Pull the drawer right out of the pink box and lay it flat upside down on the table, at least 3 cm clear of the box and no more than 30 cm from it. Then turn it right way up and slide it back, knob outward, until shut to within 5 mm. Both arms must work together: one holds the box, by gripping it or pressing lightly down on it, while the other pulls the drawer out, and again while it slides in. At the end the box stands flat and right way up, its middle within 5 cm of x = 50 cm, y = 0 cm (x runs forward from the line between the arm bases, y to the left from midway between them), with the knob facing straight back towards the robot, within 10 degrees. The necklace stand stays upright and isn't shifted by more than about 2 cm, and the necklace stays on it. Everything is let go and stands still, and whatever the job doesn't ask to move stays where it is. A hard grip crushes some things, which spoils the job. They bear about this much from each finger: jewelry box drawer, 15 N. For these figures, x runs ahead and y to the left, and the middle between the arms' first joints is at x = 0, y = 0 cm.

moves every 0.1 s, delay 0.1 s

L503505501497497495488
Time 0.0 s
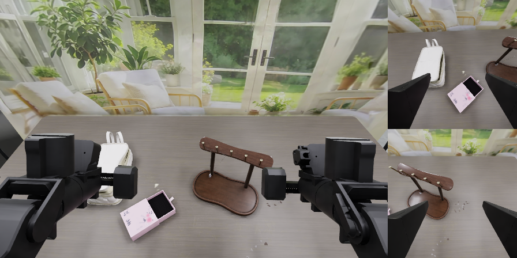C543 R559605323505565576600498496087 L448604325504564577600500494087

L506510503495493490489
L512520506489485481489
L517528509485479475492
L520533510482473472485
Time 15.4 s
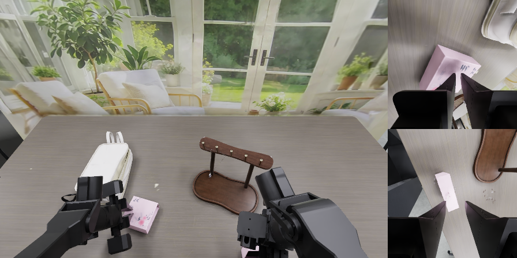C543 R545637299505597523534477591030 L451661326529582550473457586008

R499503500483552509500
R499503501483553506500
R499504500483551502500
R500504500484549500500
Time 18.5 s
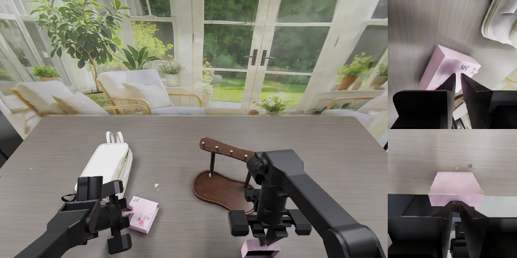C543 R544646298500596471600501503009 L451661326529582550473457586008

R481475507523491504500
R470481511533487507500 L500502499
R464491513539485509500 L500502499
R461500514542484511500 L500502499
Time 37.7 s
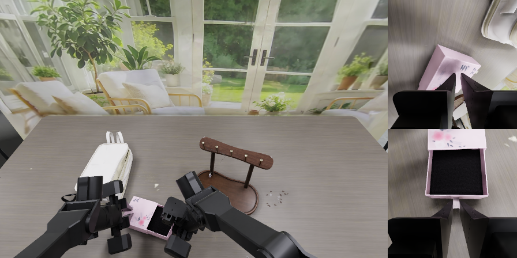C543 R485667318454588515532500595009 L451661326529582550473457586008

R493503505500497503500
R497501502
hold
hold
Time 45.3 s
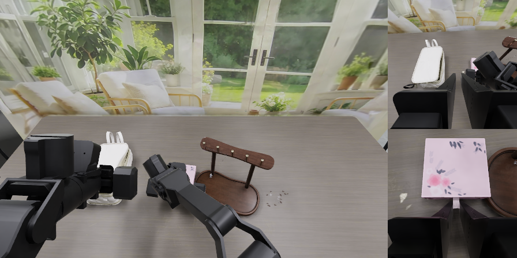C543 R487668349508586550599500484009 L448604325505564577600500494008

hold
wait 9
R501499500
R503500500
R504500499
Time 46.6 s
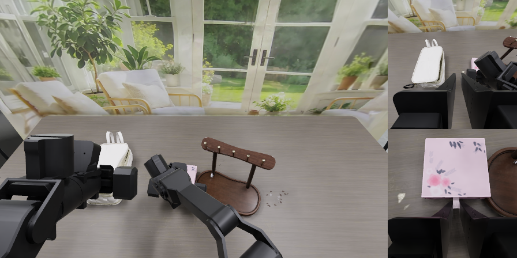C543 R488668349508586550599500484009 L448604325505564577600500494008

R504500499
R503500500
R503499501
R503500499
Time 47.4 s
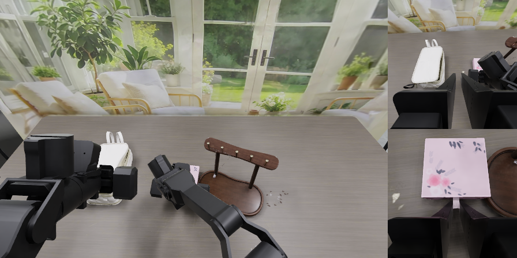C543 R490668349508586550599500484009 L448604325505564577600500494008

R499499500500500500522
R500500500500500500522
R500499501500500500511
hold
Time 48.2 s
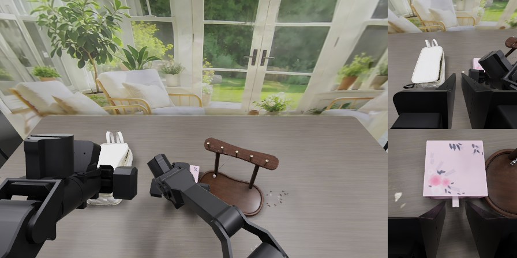C543 R490666347508586550599499485030 L448604325505564577600500494008

R511478472501494500500
R516477465501491500500
R520474460502488499500
R522471459503486499500
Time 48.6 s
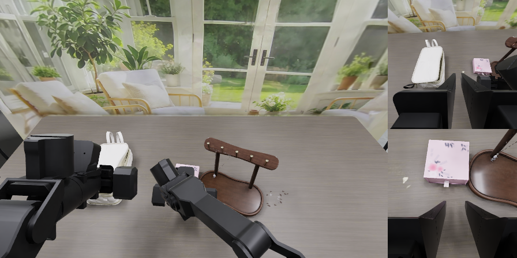C543 R495656336504585552600500493030 L448604325505564577600500494008

R518468464505483499500
R513465471506482499500
R507472483504486499500
R503480491503490499500
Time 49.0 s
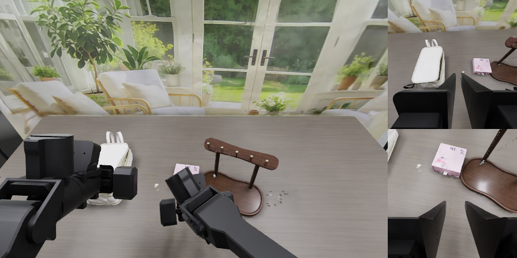C543 R501643324492582557599499516030 L448604325505564577600500494008

R501491497502495499500
R501496499
hold
hold
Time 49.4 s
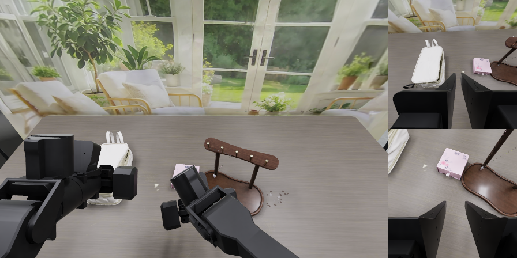C543 R502639322489581558597498523030 L448604325505564577600500494008

hold
hold
hold
hold
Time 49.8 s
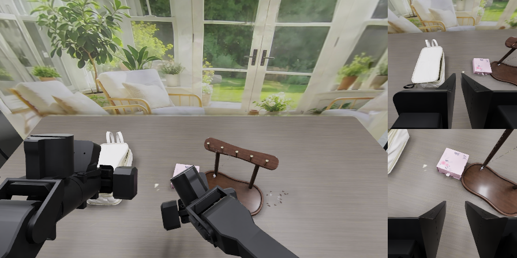C543 R502639322489581558597498523030 L448604325505563577600500494008

hold
hold
hold
hold
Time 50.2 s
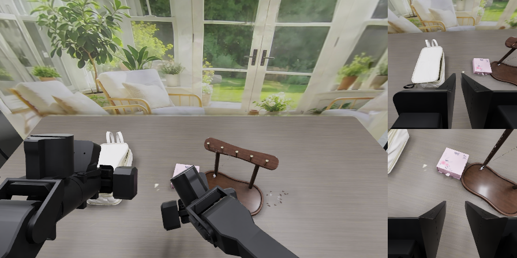C543 R502639322489581558597498523030 L448604325505563577600500494008

hold
hold
hold
hold
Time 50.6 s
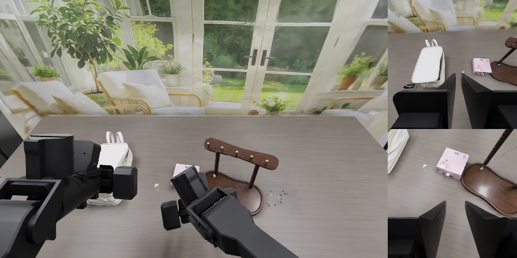C543 R502639322489581558597498523030 L448604325505563577600500494008

done
